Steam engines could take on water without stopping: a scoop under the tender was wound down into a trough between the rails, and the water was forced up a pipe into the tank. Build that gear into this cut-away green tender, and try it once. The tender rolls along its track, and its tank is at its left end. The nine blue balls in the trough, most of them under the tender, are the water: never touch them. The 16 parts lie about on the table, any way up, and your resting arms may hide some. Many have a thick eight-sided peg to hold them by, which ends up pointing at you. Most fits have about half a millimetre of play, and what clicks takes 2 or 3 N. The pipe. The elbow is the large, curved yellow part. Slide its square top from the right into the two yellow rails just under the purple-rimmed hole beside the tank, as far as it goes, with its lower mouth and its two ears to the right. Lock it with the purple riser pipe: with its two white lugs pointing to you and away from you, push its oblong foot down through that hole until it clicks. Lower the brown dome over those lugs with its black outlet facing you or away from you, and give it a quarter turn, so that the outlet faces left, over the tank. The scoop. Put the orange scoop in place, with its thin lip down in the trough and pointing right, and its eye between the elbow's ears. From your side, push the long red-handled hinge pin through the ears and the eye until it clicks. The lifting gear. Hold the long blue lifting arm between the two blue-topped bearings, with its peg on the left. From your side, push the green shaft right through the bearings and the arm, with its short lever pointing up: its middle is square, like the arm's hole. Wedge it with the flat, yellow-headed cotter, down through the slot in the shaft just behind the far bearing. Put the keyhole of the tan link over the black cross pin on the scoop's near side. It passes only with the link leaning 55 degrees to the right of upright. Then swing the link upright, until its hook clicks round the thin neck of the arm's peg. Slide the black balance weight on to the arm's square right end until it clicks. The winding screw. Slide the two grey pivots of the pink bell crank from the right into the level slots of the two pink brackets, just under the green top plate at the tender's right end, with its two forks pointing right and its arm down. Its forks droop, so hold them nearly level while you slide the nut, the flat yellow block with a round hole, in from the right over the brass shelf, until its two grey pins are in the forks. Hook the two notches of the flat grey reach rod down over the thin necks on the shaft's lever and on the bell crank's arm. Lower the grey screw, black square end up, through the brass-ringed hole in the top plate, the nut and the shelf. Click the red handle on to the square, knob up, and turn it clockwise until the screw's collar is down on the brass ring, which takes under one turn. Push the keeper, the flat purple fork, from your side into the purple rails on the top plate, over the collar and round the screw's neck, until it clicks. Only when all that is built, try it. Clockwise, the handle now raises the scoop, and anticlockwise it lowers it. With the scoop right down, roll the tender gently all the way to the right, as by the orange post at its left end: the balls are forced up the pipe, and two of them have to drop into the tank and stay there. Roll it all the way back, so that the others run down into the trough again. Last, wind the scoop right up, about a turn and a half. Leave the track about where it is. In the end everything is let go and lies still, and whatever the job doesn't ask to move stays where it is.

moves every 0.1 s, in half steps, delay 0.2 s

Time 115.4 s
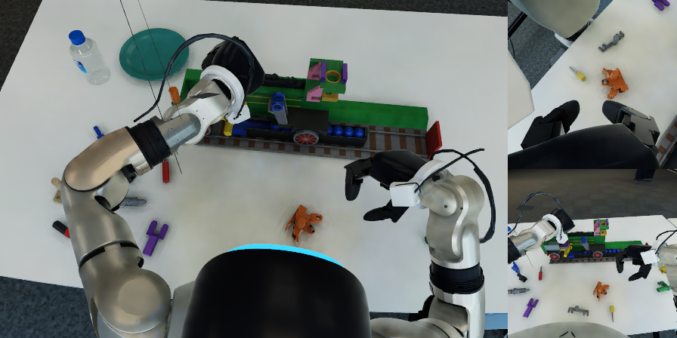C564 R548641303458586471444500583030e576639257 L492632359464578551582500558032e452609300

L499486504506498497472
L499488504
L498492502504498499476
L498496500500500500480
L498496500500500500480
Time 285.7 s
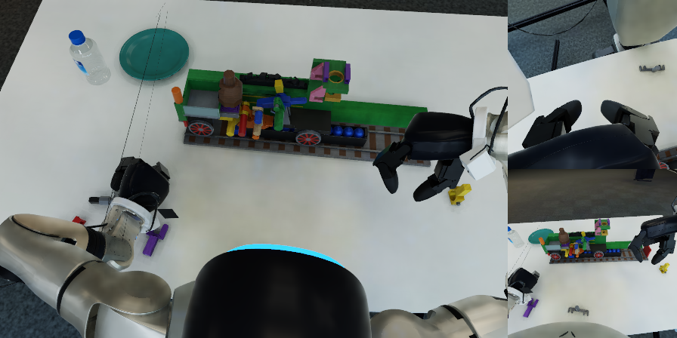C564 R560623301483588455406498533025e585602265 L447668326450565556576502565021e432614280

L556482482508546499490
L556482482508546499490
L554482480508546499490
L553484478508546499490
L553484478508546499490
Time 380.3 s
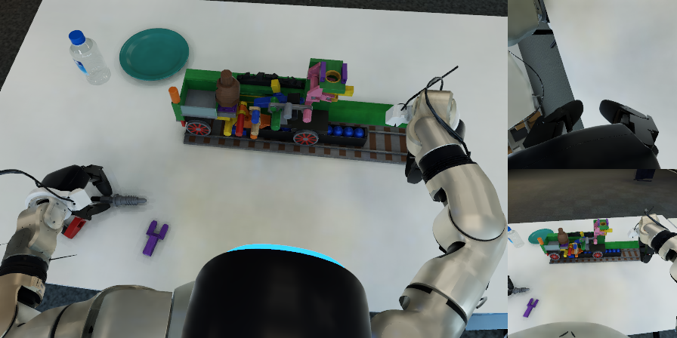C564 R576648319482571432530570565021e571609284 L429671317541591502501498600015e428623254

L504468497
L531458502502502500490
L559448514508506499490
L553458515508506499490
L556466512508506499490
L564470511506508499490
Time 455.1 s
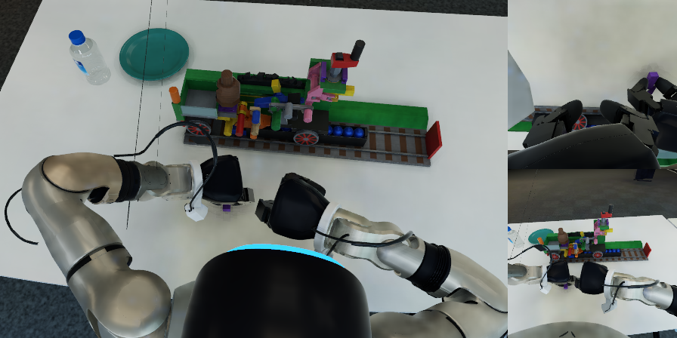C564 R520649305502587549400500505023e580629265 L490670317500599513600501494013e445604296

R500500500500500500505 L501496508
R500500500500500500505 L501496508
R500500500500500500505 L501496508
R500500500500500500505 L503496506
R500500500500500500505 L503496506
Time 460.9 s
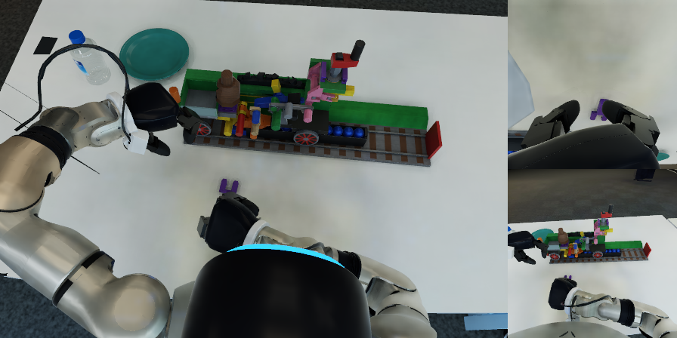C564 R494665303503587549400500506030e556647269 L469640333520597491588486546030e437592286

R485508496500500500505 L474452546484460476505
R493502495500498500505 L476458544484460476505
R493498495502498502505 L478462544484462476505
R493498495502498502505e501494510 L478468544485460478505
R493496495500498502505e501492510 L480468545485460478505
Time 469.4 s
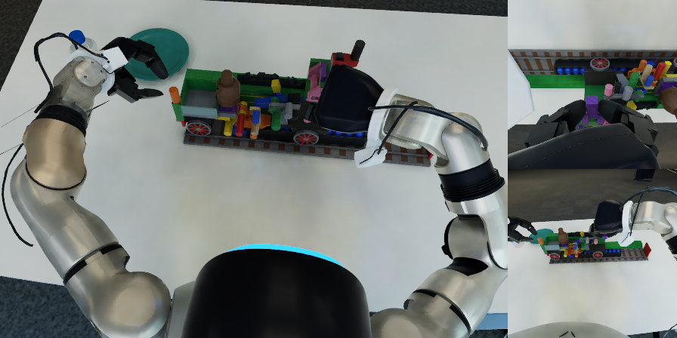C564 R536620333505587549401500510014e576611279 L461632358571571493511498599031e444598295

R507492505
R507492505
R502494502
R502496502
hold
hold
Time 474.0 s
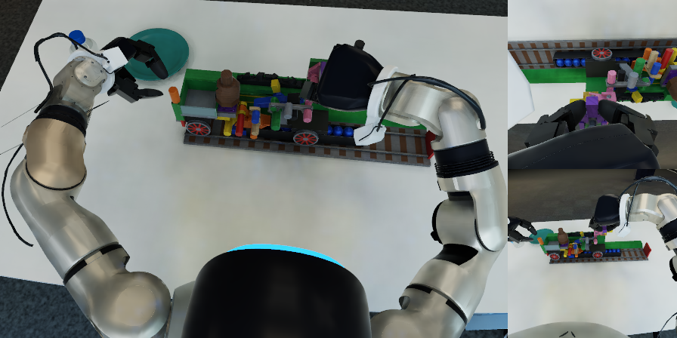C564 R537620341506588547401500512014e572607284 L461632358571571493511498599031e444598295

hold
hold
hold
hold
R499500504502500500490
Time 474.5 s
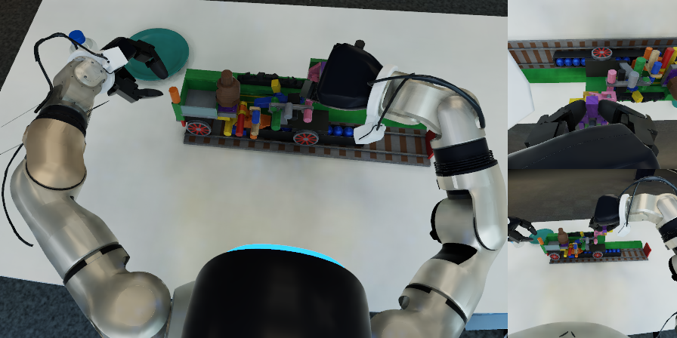C564 R537620341506588547401500513014e571607284 L461632358571571493511498599031e444598295

R497502510506500499490
R498504512506500499490
R500500500500500500490
R500500500500500500490
hold
hold
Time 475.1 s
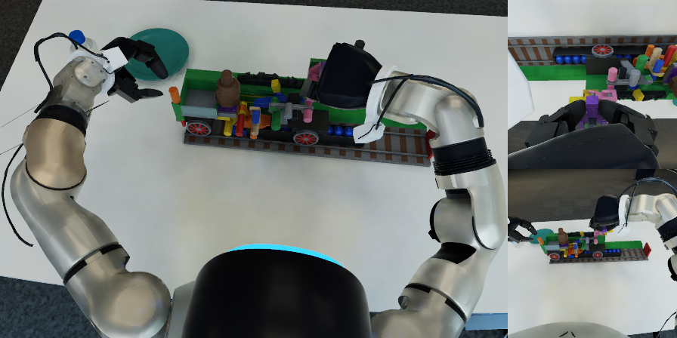C564 R537620342507587548401501513014e571607284 L461632358571571493511498599031e444598295

hold
R501500504
R499500510498500500490
R500500512
R498500512
R500498512
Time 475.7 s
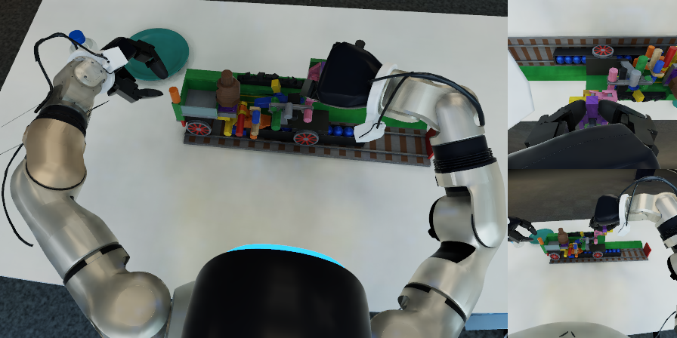C564 R537620343507588547401501512014e570606285 L461632358571571493511498599031e444598295

R500498512
R499498510
R500498512
R499498510
R500498512
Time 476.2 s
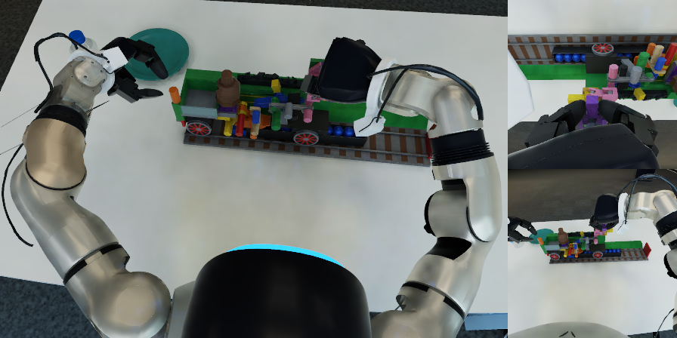C564 R538620345507588547401501512014e569605286 L461632358571571493511498599031e444598295

R499498508
R501498504
hold
hold
hold
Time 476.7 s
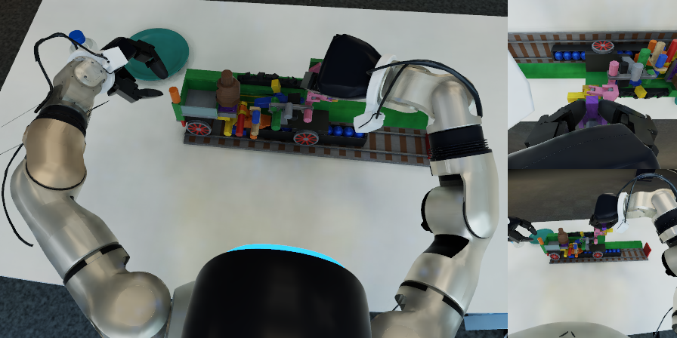C564 R538620346507588547401501513014e568604286 L461632358571571493511498599031e444598295

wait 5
R498500500
R498500498
R498500498500502500517
R498500498498500502517
R500500498498500502514
R497504492496496501509
R493506493496494501507
R493506493498494500506
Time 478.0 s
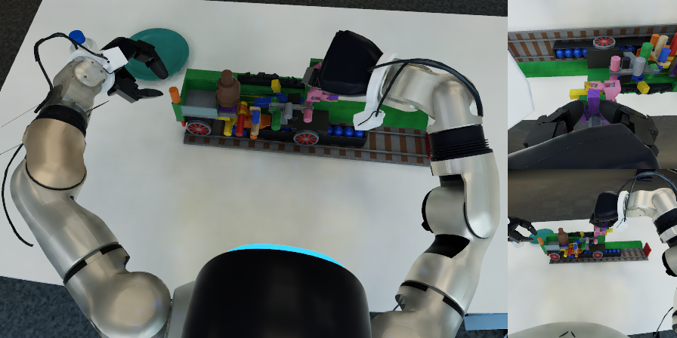C564 R538619347508587548401501516020e568604286 L461632358571571493511498599031e444598295

R495506497498496500506
R495504497500498500506
R498484486498500500505
R499462476498500500505
R514458456500500500505
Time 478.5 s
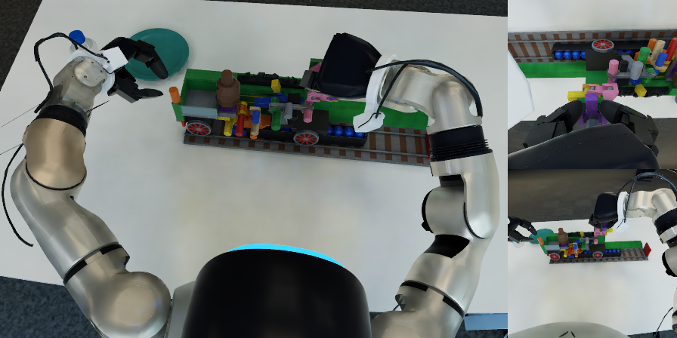C564 R538619345508588547401501513021e569604285 L461632358571571493511498599031e444598295

R524464440500496500505
R524476440500496502505
R522484442500496502505
R524488446500496500505
R525488452500498500505
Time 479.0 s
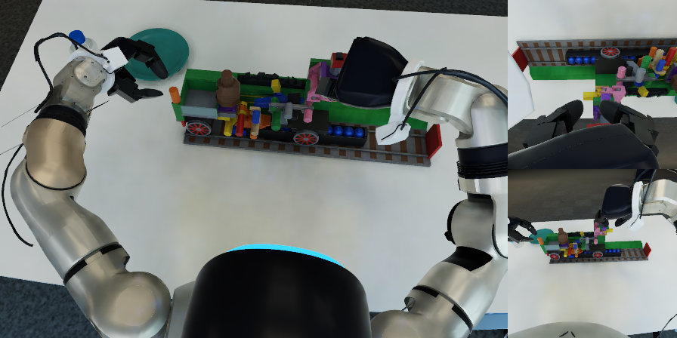C564 R543612334508588547401502513021e576604279 L461632358571571493511498599031e444598295

R521492461500498500505
R514498472498498502505
R511498478498498502505
R512500482498500500505
R514500482498500500505
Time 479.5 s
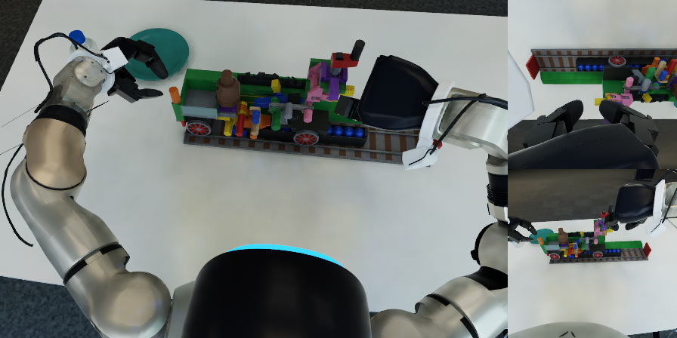C564 R548610326507588548401501512021e581604272 L461632358571571493511498599031e444598295

R512502484498500500505
R512502486498500500505
R512502486500500500505
R512502486500502500505
R509502491498502502505
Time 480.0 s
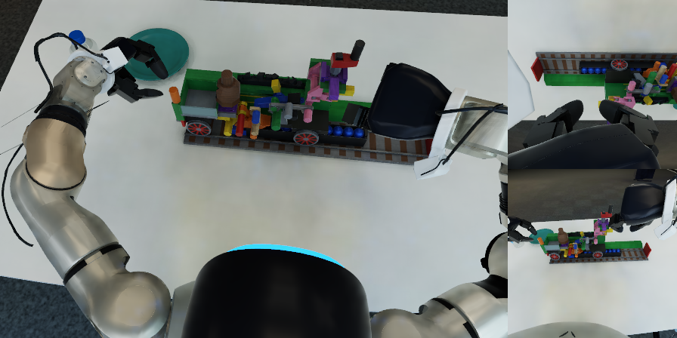C564 R550610323507588548401502511021e583603269 L461632358571571493511498599031e444598295

R503500495498500502505
R504502499498500502505
R504502499498502502505
R504502501498502502505
R504502501498502502505
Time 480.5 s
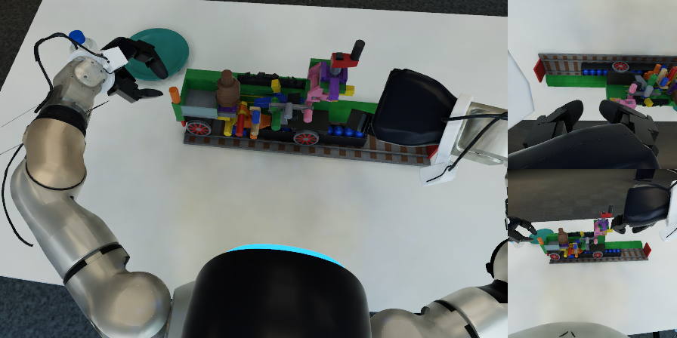C564 R551610321507588548401503510021e583603268 L461632358571571493511498599031e444598295

R502502502498502502505
R500502502500500500505
R500502500500500500505
R500502500500500500505
R502502502500502500505
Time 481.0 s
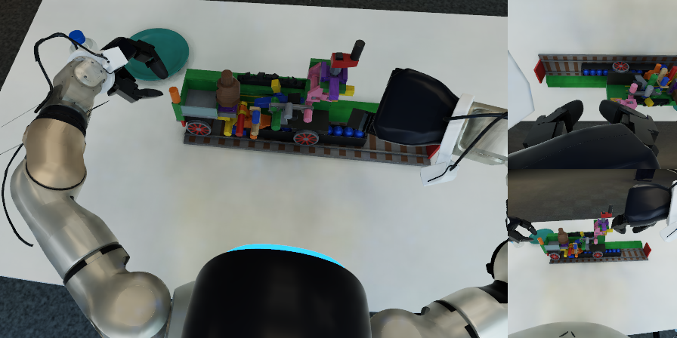C564 R551610321507588547401502511021e583603268 L461632358571571493511498599031e444598295

R502500502500502500505
R502500500500500498505
R500500500500500498505
R500500500500500498505
R500500500500500500505 L510510499
R500500500500500500505 L518516499
R500498500500500500505 L520520497498502500500
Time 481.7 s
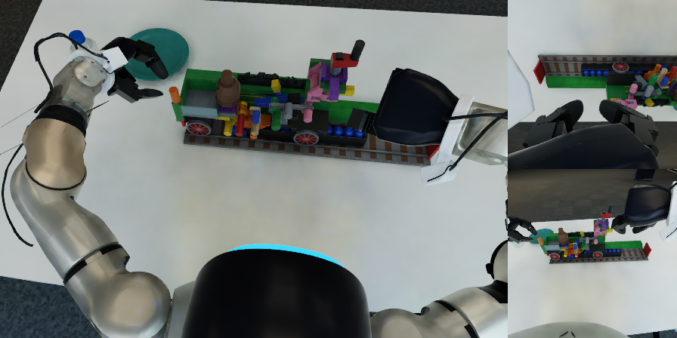C564 R551610321507588547401502511021e583603268 L462632358571570494511498599031e445598295

R500500500500500500505 L516518498
R500500500500500500505 L516518498
R500500500500500500505 L514520498
R500500500500500500505 L512520498
R500500500500500500505 L514520498
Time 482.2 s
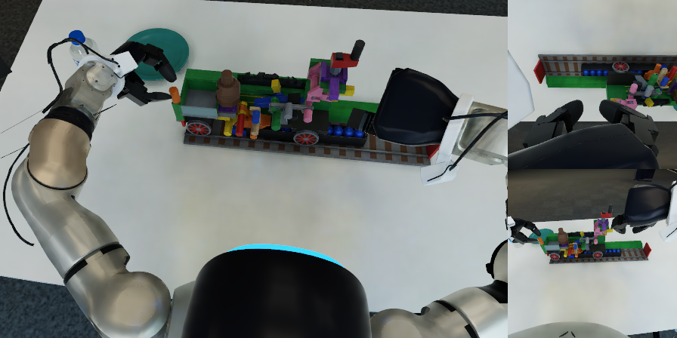C564 R551610321507588547401502511021e583603268 L465634358571570493511498599031e445598295

R500500500500500500505 L512518496
R500500500500500500505 L508514497498500502466
R500500500500500500505 L504510497498500502466
R500500500500500500505 L500508498498500502479
R500500500500500500505 L500506500500500502488
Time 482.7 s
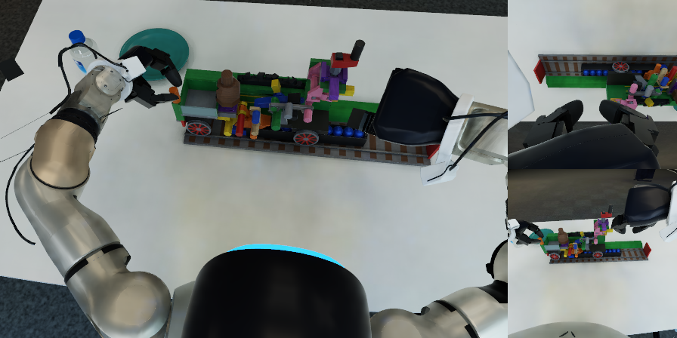C564 R551610321507588547401502511021e583603268 L467636358571570492512499599015e445599296

R500500500500500500505 L500506500500500502488
R500500500500500500505 L500506500500500502488
R500500500500500500505 L500506500
R500500500500500500505 L500506500
R500500500500500500505 L500506500
R500500500500500500505 L500506500
R500500500500500500505 L500506500
R500500500500500500505 L500506500
R500500500500500500505 L500506500
R500500500500500500505 L500506500
R500500500500500500505 L506498499
R500500500500500500505 L514492496500500500490
R500500500500500500505 L524494497
R500500500500500500505 L534494495
R500500500500500500505 L542494494501506496490
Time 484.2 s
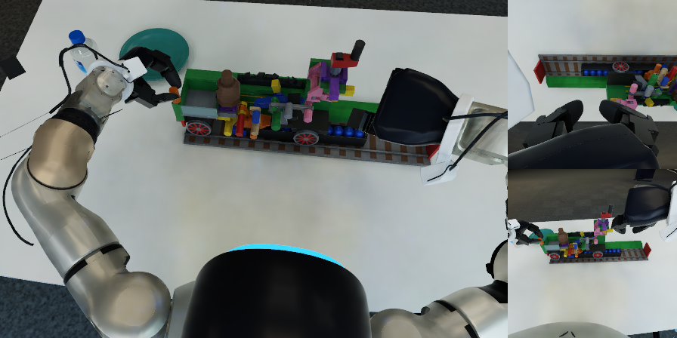C564 R551610321507588547401502511021e583603268 L468636358570571494509499600016e445598295

R500500500500500500505 L546494493501506496490
R500500500500500500505 L547494493499506496490
R500500500500500500505 L547494493499506496490
R500500500500500500505 L549494493499506496490
R500500500500500500505 L551494492499506496490
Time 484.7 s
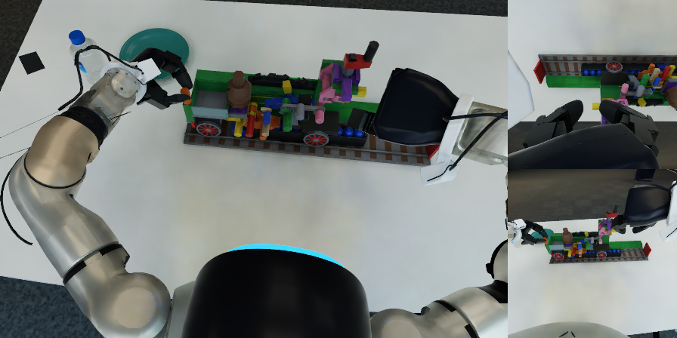C564 R551610321507588547401502511021e583603268 L474636357570571495509498600016e445596295

R500500500500500500505 L553494492499506496490
R500500500500500500505 L553494492499506494490
R500500500500500500505 L553494492499506494490
R500500500500500500505 L551494492499506494490
R500500500500500500505 L551494492499506496490
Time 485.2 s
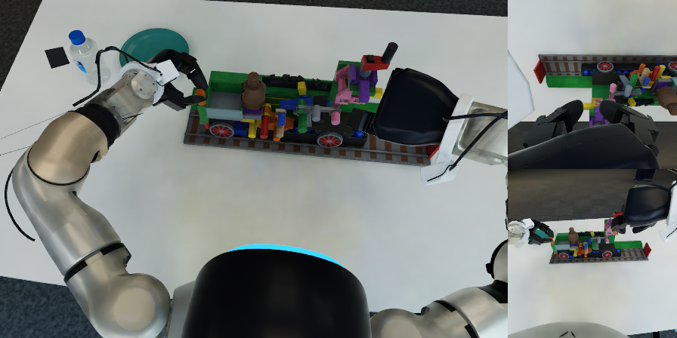C564 R551610321507588547401502511021e583603268 L481636356570571495509498600016e447595296

R500500500500500500505 L551494492499506496490
R500500500500500500505 L551492492499504496490
R500500500500500500505 L549492493499504496490
R500500500500500500505 L549494493499504496490
R500500500500500500505 L549492493499504496490
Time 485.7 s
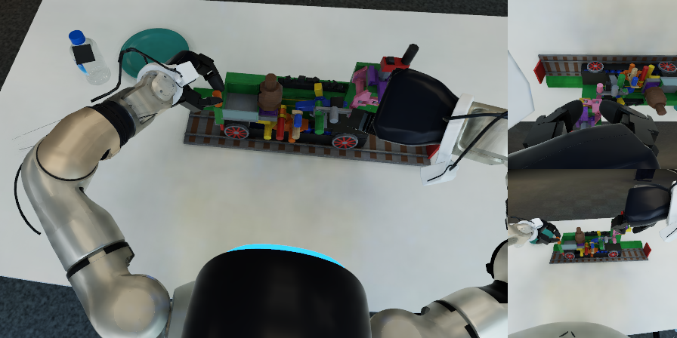C564 R551610321507588547401502511021e583603268 L489636355570571494510499599016e450594298

R500500500500500500505 L549492493499504496490
R500500500500500500505 L547492493499504494490
R500500500500500500505 L547492493501504494490
R500500500500500500505 L547492493501504496490
R500500500500500500505 L549492493
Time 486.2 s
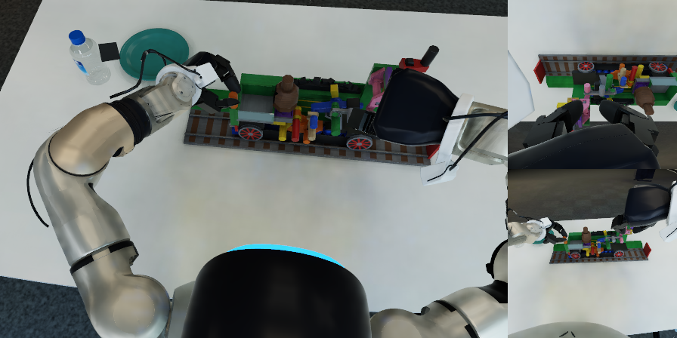C564 R551610321507588547401502511021e583603268 L496637354570571494510499599016e453594300

R500500500500500500505 L547492493
R500500500500500500505 L547492493
R500500500500500500505 L546492493
R500500500500500500505 L546492493
R500500500500500500505 L546492493
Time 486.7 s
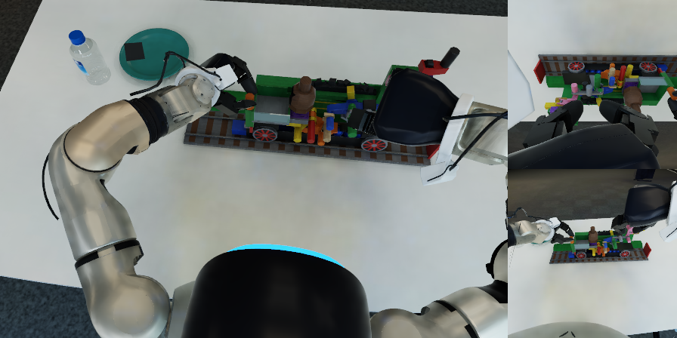C564 R551610321507588547401502511021e583603268 L504637354570571494510498599016e457594301

R500500500500500500505 L546492493
R500500500500500500505 L546492493
R500500500500500500505 L546492493
R500500500500500500505 L546492493
R500500500500500500505 L544492494
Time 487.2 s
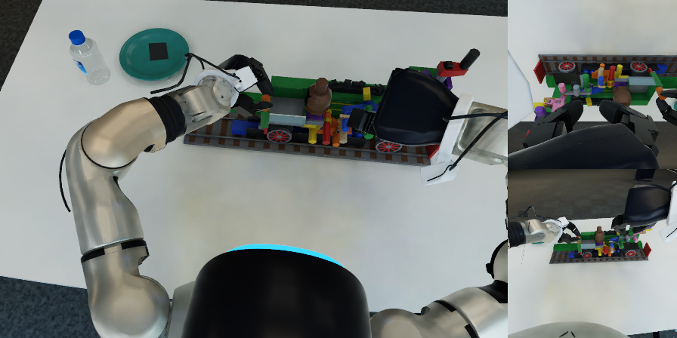C564 R551610321507588547401502511021e583603268 L512637353570571494511498599016e462594303

R500500500500500500505 L542492494
R500500500500500500505 L532492495
R500500500500500500505 L528492496
R500500500500500500505 L526492496
R500500500500500500505 L528492496
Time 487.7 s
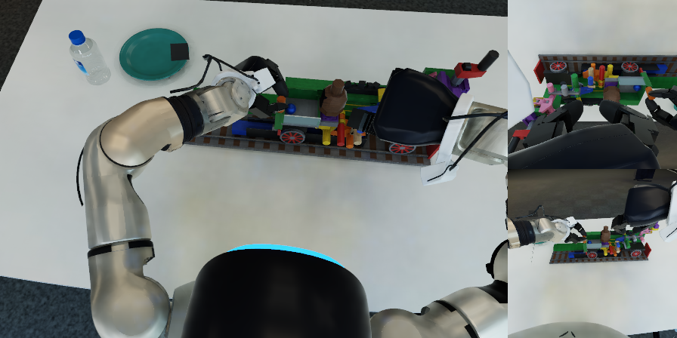C564 R551610321507588547401502511021e583603268 L518637352570571494511498599016e466595304

R500500500500500500505 L524492497
R500500500500500500505 L524492497
R500500500500500500505 L524492497
R500500500500500500505 L520492497
R500500500500500500505 L514492498
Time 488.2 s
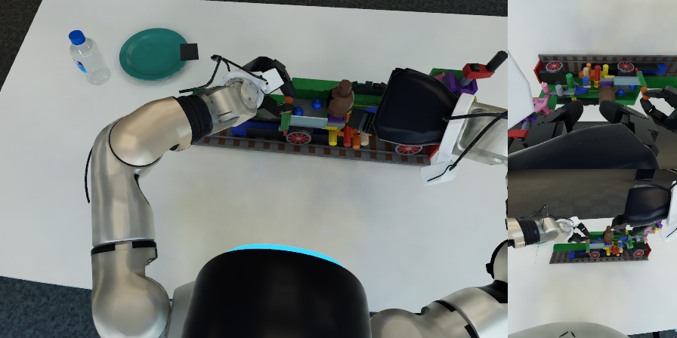C564 R551610321507588547401502511021e583603268 L521637352570571493511498599016e468595304

R500500500500500500505 L512492498
R500500500500500500505 L512492498
R500500500500500500505 L510492499
R500500500500500500505 L510492499
R500500500500500500505 L510492499
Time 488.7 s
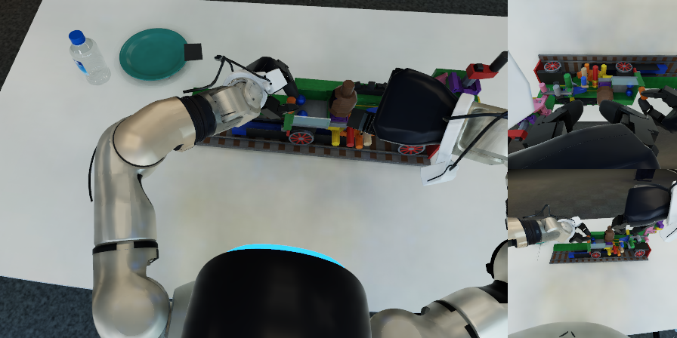C564 R551610321507588547401502511021e583603268 L522637352570571493511498599016e469595304

R500500500500500500505 L510492499
R500500500500500500505 L510492499
R500500500500500500505 L510492499
R500500500500500500505 L510492499
R500500500500500500505 L512490496
R500500500500500500505 L514490496
R500500500500500500505 L513490494
R500500500500500500505 L515488494
R500500500500500500505 L517488493
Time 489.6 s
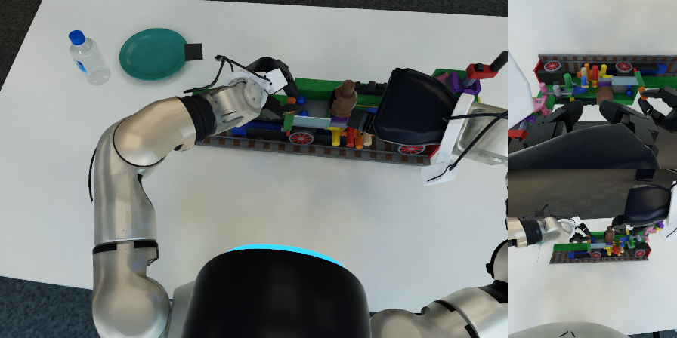C564 R551610321507588547401502511021e583603268 L522637352570571494511498599016e469595304

R500500500500500500505 L500500500500500500490
R500500500500500500505
R500500500500500500505
R500500500500500500505
R500500500500500500505 L504500499
R500500500500500500505 L506500499
R500500500500500500505 L508500499
R500500500500500500505 L510500499
R500500500500500500505 L500500500
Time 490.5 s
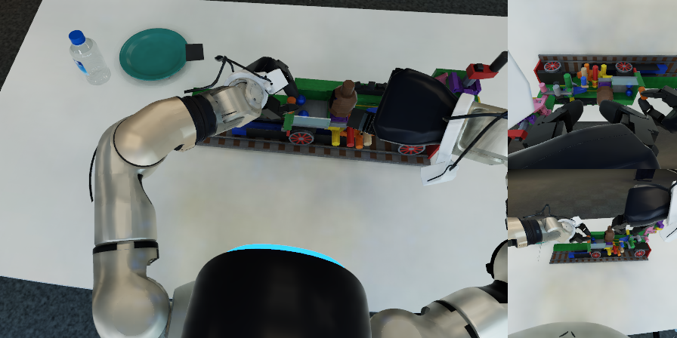C564 R551610321507588547401502511021e583603268 L522637352570571494510498599016e469595304

R500500500500500500505 L500500500
R500500500500500500505
R500500500500500500505
R500500500500500500505
R500500500500500500505
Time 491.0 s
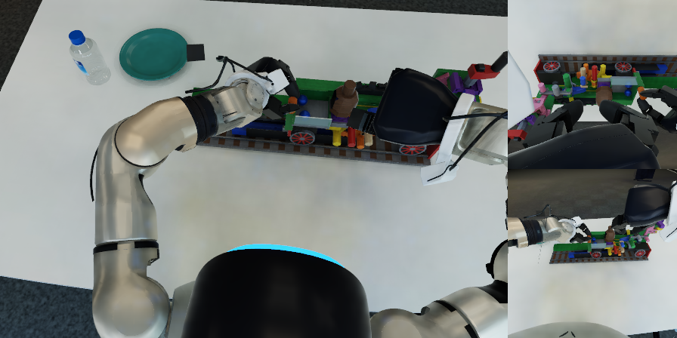C564 R551610321507588547401502511021e583603268 L522637352570571494510498599016e469595304

R500500500500500500505 L492500501
R500500500500500500505 L486498500
R500500500500500500505 L476498501
R500500500500500500505 L470500502
R500500500500500500505 L468500503
R500500500500500500505 L466500503
R500500500500500500505 L466500503
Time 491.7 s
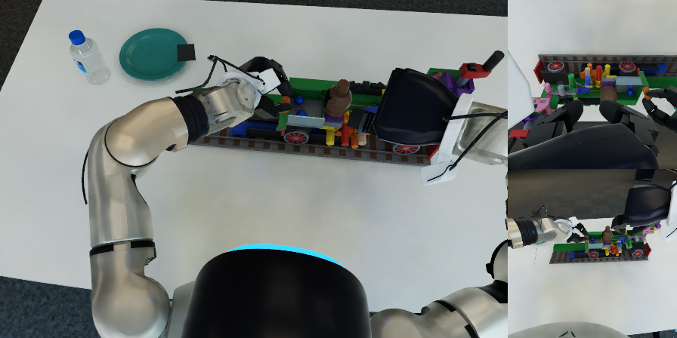C564 R551610321507588547401502511021e583603268 L518637352570571494510498599016e466595304

R500500500500500500505 L466500503
R500500500500500500505 L466500503
R500500500500500500505 L464500503
R500500500500500500505 L464500503
R500500500500500500505 L464500503
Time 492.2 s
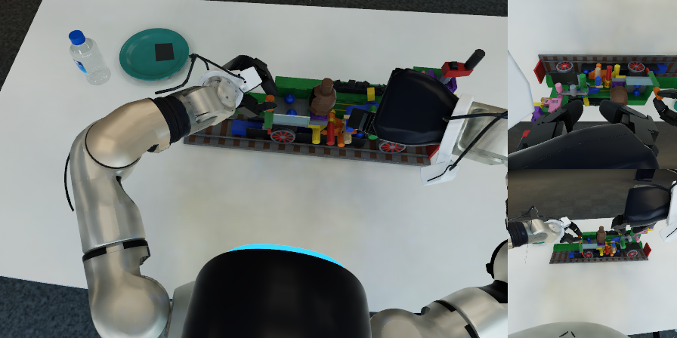C564 R551610321507588547401502511022e583603268 L510637353570571494510498599016e461595302

R500500500500500500505 L464500503
R500500500500500500505 L464500503
R500500500500500500505 L464500503
R500500500500500500505 L464500503
R500500500500500500505 L464500503
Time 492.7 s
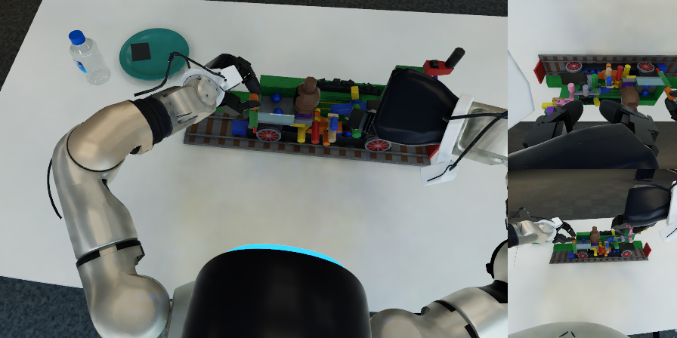C564 R551610321507588547401502511022e583603268 L503637354570571494510498599016e456594301

R500500500500500500505 L464500503
R500500500500500500505 L464500503
R500500500500500500505 L464500503
R500500500500500500505 L462500504
R500500500500500500505 L462500504
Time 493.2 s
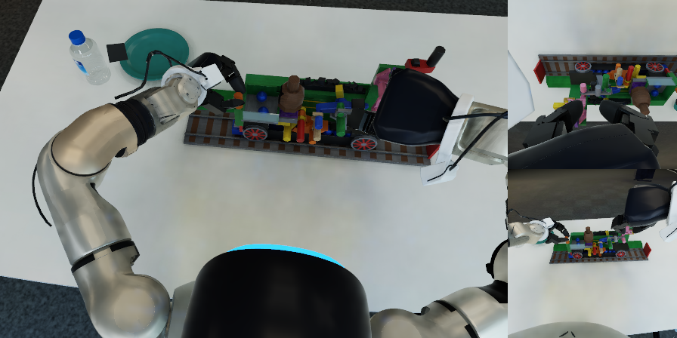C564 R551610321507588547401502511022e583603268 L496637354570571494510498599016e452595299

R500500500500500500505 L462500504
R500500500500500500505 L462500504
R500500500500500500505 L462500504
R500500500500500500505 L462500504
R500500500500500500505 L462500504
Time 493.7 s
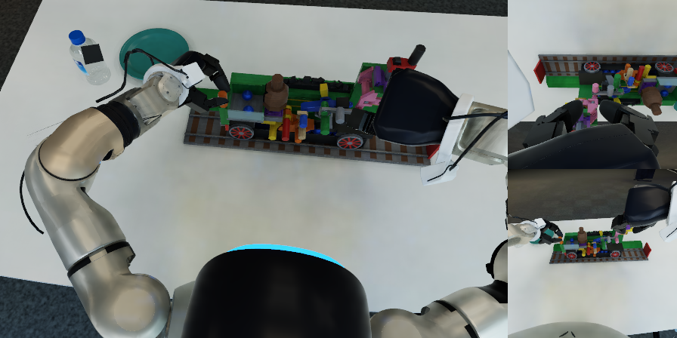C564 R551610321507588547401502511022e583603268 L489637355570571494511498599016e449595298

R500500500500500500505 L460500504500500502490
R500500500500500500505 L460500504
R500500500500500500505 L458500504
R500500500500500500505 L458500504
R500500500500500500505 L458500504
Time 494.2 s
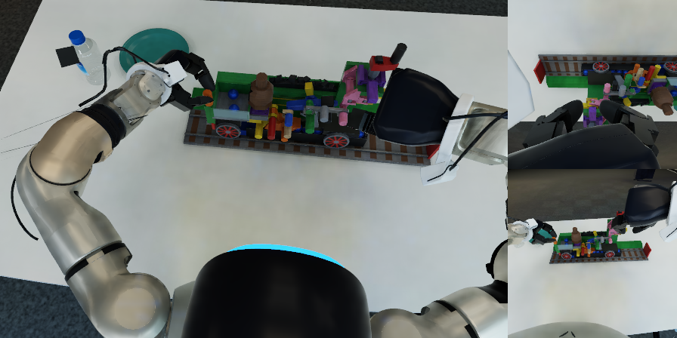C564 R551610321507588547401502511022e583603268 L482637356570571494511497599016e447596296

R500500500500500500505 L458500504
R500500500500500500505 L456500504
R500500500500500500505 L456500504
R500500500500500500505 L458500504
R500500500500500500505 L466500503
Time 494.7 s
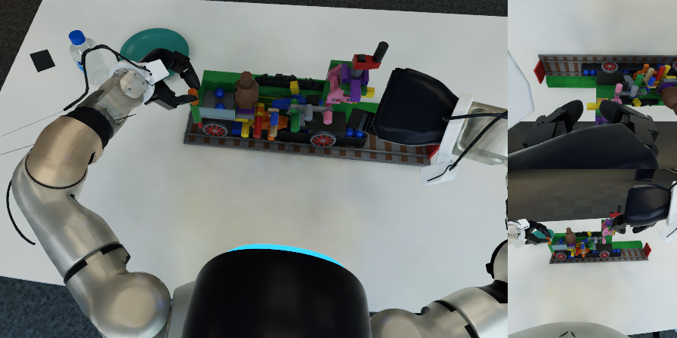C564 R551610321507588547401502511022e583603268 L475637357570571493512497599016e445597295

R500500500500500500505 L470500502
R500500500500500500505 L472500502
R500500500500500500505 L470500502
R500500500500500500505 L474500502
R500500500500500500505 L474500502
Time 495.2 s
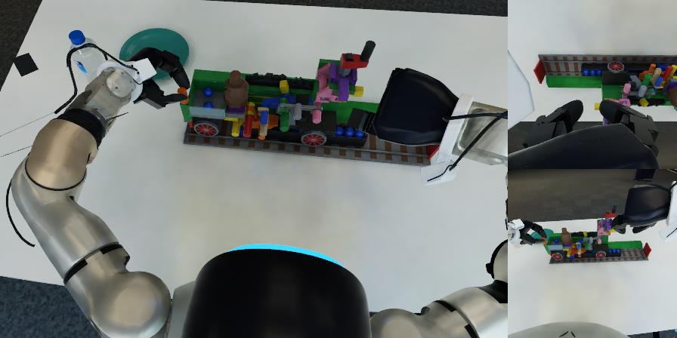C564 R551610321507588547401502511022e583603268 L470637357570571493512497599016e445598295

R500500500500500500505 L472500502
R500500500500500500505 L476500501
R500500500500500500505 L482500501
R500500500500500500505 L488500500
R500500500500500500505 L488500500
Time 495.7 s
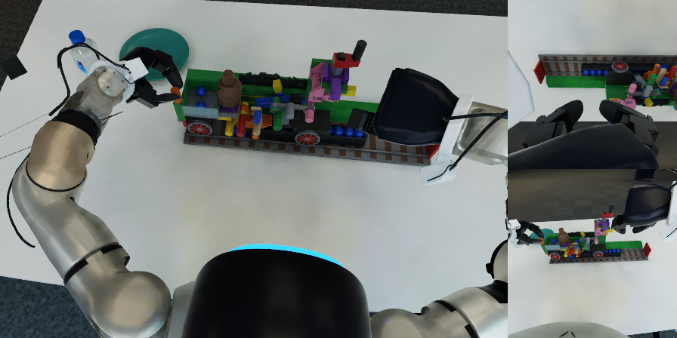C564 R551610321507588547401502511022e583603268 L468637358570571493512497599016e444599295

R500500500500500500505 L488500500
R500500500500500500505 L488500500
R500500500500500500505 L488500500
R500500500500500500505 L488500500
R500500500500500500505 L488500500
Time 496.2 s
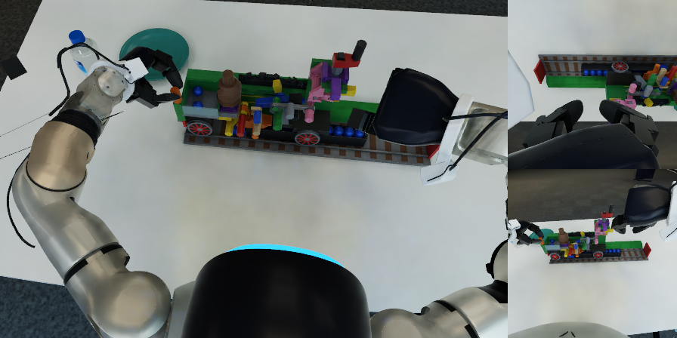C564 R551610321507588547401502511022e583603268 L468637358570571493512497599016e444599295

R500500500500500500505 L488500500
R500500500500500500505 L490500499
R500500500500500500505 L490500499
R500500500500500500505 L486500502
R500500500500500500505 L484500502
R500500500500500500505 L484500502
R500500500500500500505 L484502504
R500500500500500500505 L484502504
R500500500500500500505 L486500504500494502490
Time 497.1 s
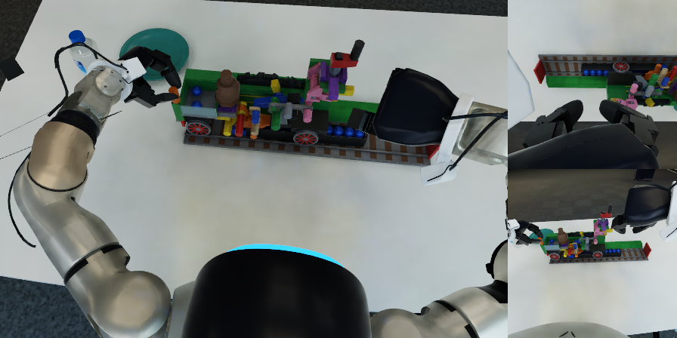C564 R551610321507588547401502511022e583603268 L467636358570571492513498599016e444600295

R500500500500500500505 L486502504500492502490
R500500500500500500505 L486502502500492502490
R500500500500500500505 L486500504500494502490
R500500500500500500505 L486502504498494502490
R500500500500500500505 L486500504498494502490
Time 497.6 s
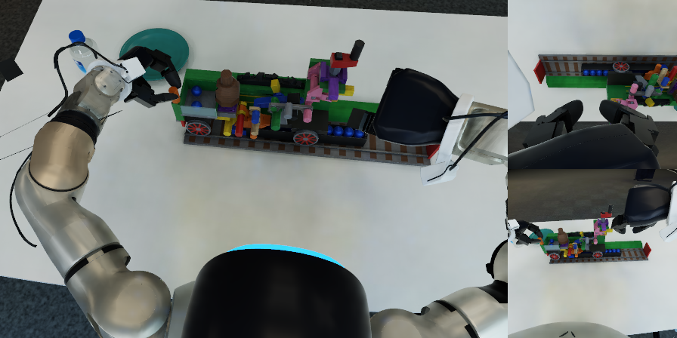C564 R551610321507588547401502511022e583603268 L467636358570571492513497599016e445600295

R500500500500500500505 L486500502500494502490
R500500500500500500505 L488500502500494502490
R500500500500500500505 L488500504500494502490
R495494519512502498505 L488500502
R489490538524506497505 L488500502
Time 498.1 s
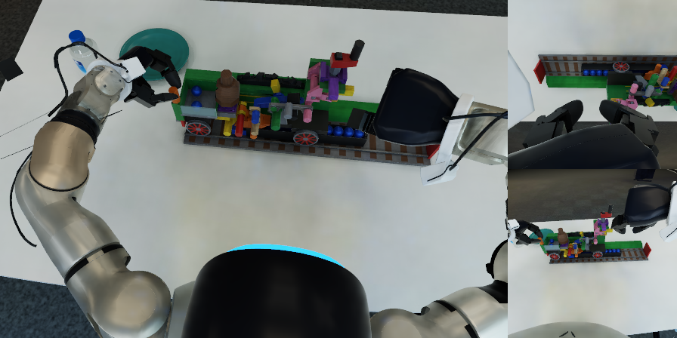C564 R551610321507588547401502511022e583604269 L467636358570571492513498599016e445600295

R486482555534508495508 L488500502
R485480561538510495508 L488500504
R485478565540510494510 L488500502
R487478565540512494509 L488500504
R494484543528508496508 L488500504
